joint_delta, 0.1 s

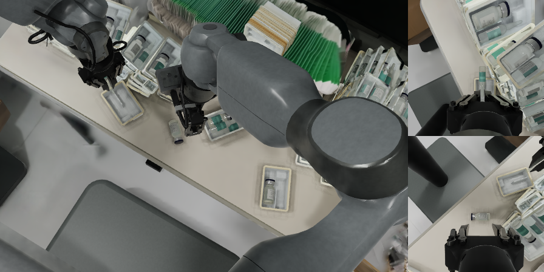R joints 29 74 -97 82 27 -9 -52, 425 13 67, -13 13 -98, 68 73 0, 56. L joints -47 -67 127 -97 139 -13 -30, 411 191 75, -2 1 -100, 90 -43 -2, 10. Camera 144 -200 1095, 26 15 -96, 50 -87 0

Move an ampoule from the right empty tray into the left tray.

R508475492477439538477480 L535455471510467465490490
